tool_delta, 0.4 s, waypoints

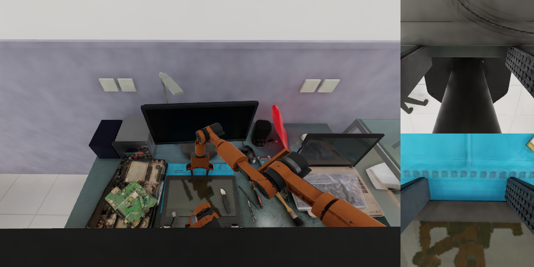R -5 855 428, -2 100 1, 100 2 1, 71. L 5 861 152, 0 100 0, 100 0 0, 70. Base. Camera 864, 0 77 64, 100 0 0

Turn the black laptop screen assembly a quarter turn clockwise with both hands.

R498505500498499500502 L508500500500500500502 B500500500
